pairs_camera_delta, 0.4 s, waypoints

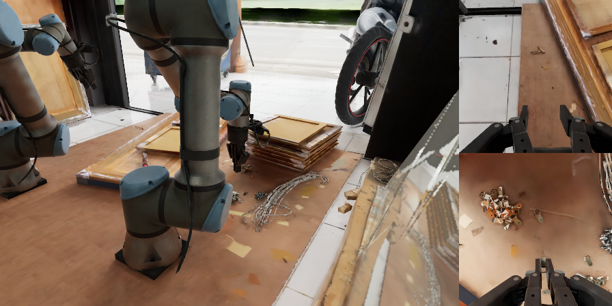R 29 58 1148, 0 91 40, 46 36 -81, 10. L -641 -306 1411, 22 68 70, 85 21 -48, 49. Camera 575, 0 -91 -41

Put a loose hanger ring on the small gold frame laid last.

R: position x=-59 y=-57 z=+86 rotation rx=+0.1 ry=-20.2 rz=-9.0 grip=-10 | L: position x=+0 y=+0 z=+0 rotation rx=+0.1 ry=+0.0 rz=+0.1 grip=+1
